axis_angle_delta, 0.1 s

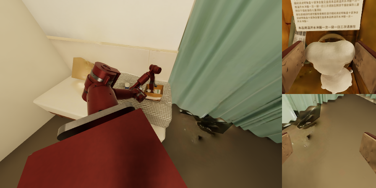R 603 -391 155, 80 3 -60, 3 -100 0, 74. L 475 599 146, 11 -9 -99, -65 -76 -1, 53. Base. Head 63 45. Camera 39 67 794, 32 60 -73, 89 -45 2

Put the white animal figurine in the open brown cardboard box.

right position: 0.0 0.0 0.0
left position: 0.0 0.0 -1.1; rotation: -0.69 0.35 -0.63 0.1; gripper: 1.2
base: 0.0 0.0 0.0
